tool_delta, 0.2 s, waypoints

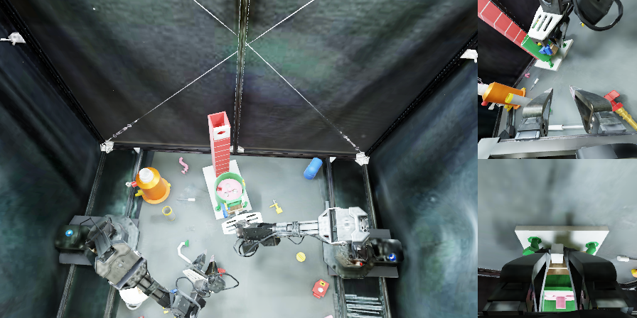R 41 1161 323, -13 86 49, -96 1 -28, 14. L -66 1153 167, 28 32 90, 66 61 -43, 34. Camera 1226, 4 90 44, 100 -4 0

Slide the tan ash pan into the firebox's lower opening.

R497500500499499501508 L500500500499500499499
